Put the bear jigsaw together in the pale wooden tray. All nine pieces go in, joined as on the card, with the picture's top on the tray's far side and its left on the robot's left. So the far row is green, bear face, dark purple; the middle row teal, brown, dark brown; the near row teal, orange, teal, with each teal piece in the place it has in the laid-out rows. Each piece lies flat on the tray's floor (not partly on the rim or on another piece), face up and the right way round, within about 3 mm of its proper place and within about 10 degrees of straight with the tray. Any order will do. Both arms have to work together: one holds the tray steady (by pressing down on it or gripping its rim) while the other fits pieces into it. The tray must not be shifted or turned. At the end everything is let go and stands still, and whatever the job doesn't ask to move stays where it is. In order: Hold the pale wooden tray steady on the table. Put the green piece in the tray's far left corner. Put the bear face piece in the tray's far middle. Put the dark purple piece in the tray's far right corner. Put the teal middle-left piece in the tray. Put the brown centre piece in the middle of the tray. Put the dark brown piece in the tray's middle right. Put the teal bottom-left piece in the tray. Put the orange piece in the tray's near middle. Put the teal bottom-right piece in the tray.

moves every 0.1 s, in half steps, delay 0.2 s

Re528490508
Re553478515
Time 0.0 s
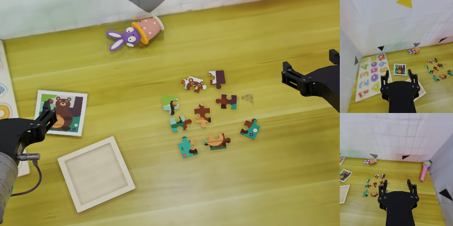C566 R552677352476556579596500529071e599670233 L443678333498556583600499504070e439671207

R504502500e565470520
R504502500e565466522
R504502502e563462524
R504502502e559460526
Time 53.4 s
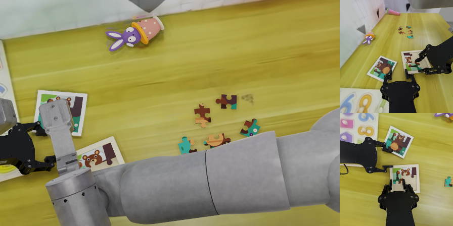C566 R459719315483590539592500539036e547635295 L448719334576557532538501408046e414648244

R498496498
R498494498
R512488507500504500500
R525484516500508500500
R552486531500512500500
R572488542500514500500
R598492560500518500500
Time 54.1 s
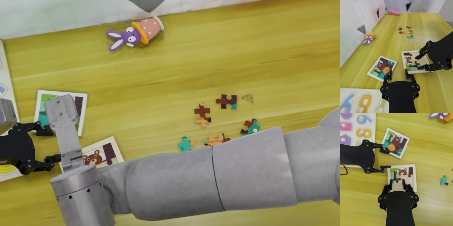C566 R464716317485590540594500535036e552634297 L448719334576557532538501408046e414648244

R614494567500518500500
R624498574500520500500
R622500572500520500500
R620504572500518500500
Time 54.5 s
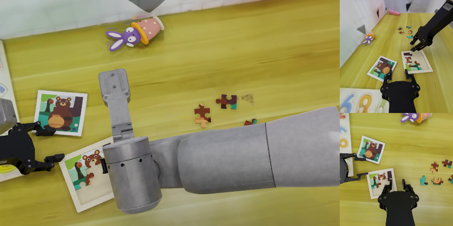C566 R485715330490590542597500523036e568632301 L448719334576557532538501408046e414648244

R620504570500518500500
R601506556500516500500
R576510543500514500500
R543514525498512500500e520494499
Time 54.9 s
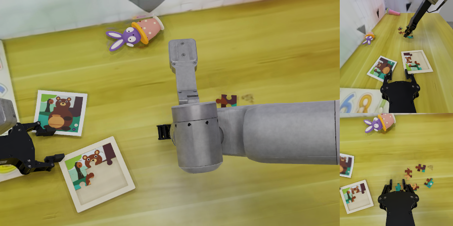C566 R508716343495590543599500511036e583630301 L448719334576557532538501408046e414648244

R525518514498510500500
R510512507
R502506502
hold
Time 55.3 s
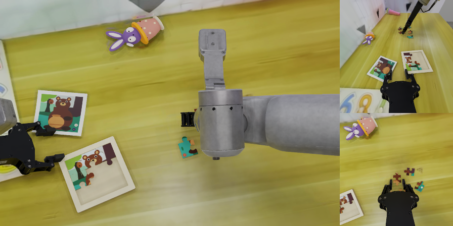C566 R514719346497591542600500505036e588629301 L448719334576557532538501408046e414648244

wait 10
R500504500
R498510500
R500512500
R500508498
R500506498
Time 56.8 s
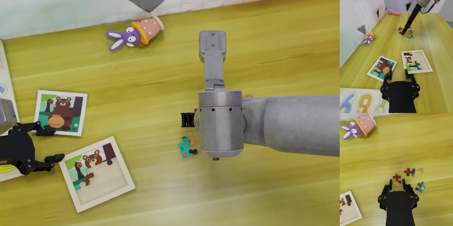C566 R513720346497590542600500505036e587629301 L448719334576557532538501408046e414648244

R502506498
R502506498500500500486
R502506496500500500486
R502502494498500500490
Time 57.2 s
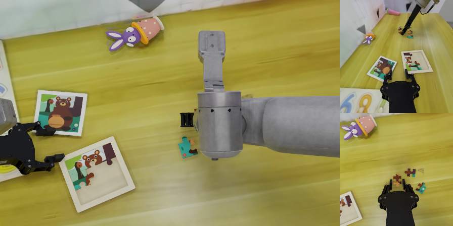C566 R513720347497590543600501505032e587630301 L448719334576557532538501408046e414648244

R502502496498500500495
R502502496498500500495
R502502496498500500495
R502498496498500500505
R502492496
R502482498
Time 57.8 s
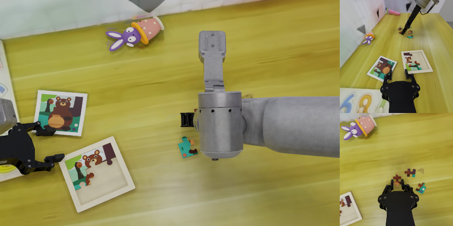C566 R513720347497590543600501505027e587630301 L448719334576557532538501408046e414648244

R500474500
R500480504
R500490504
R500496502
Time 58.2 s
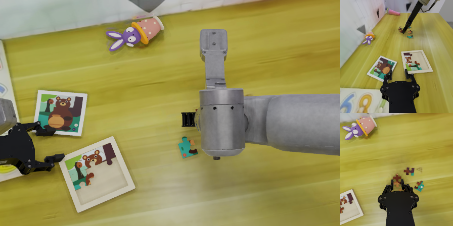C566 R513718346497591542600501505027e588629301 L448719334576557532538501408046e414648244

R500496500
R500496500
R500496502
R500496502
R500496502
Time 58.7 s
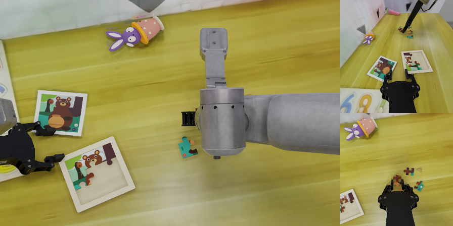C566 R514717346497591542600501505027e588628301 L448719334576557532538501408046e414648244

R500496502
R500496502
R500496502
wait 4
R488494495500496500500
R479490489500492500500
R454490473500488500500
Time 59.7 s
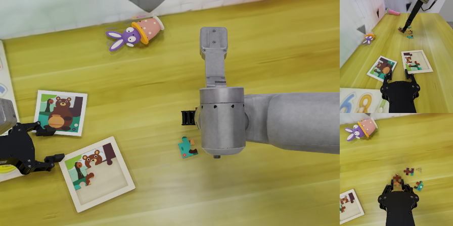C566 R513717346497591542600500506027e587628301 L448719334576557532538501408046e414648244

R434492462502486500500
R409494446502482500500
R400498440500480500500
R394502435498480500500
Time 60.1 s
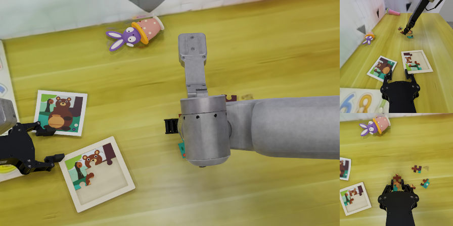C566 R501715339493590543599500515027e581629302 L448719334576557532538501408046e414648244

R396504437500480500500
R394508435500480500500
R394510435500480500500
R413512447500482500500
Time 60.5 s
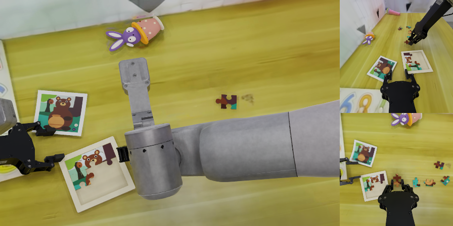C566 R481715327488590541596501528027e566631301 L448719334576557532538501408046e414648244

R434514458500484500500
R461518476500488500500
R477520485500490500500
R492514494
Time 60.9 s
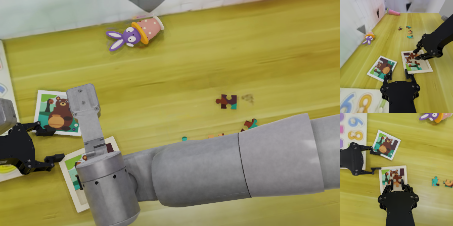C566 R466717319483590539592501539027e555633299 L448719334576557532538501408046e414648244

R498506496
hold
hold
hold
